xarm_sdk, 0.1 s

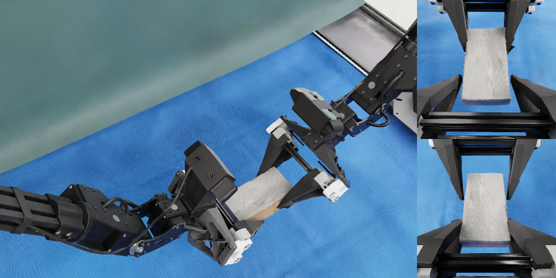R 0 -22 100, -1 86 -51, 100 1 0, 46. L -1 30 98, 0 -87 -50, -100 0 0, 66. Camera -292 278 741, 53 -33 -78, -53 -85 0
right.set_servo_cartesian([0.1, -21.9, 99.8, 179.5, -59.1, 91.0])
right.set_gripper_position(572)
left.set_servo_cartesian([-0.9, 29.8, 98.4, -180.0, -60.1, -89.8])
left.set_gripper_position(815)

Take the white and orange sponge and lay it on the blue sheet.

right.set_servo_cartesian([-0.1, -21.9, 99.8, 179.4, -59.1, 91.2])
right.set_gripper_position(421)
left.set_servo_cartesian([0.2, 29.2, 98.7, -180.2, -60.2, -89.5])
left.set_gripper_position(845)
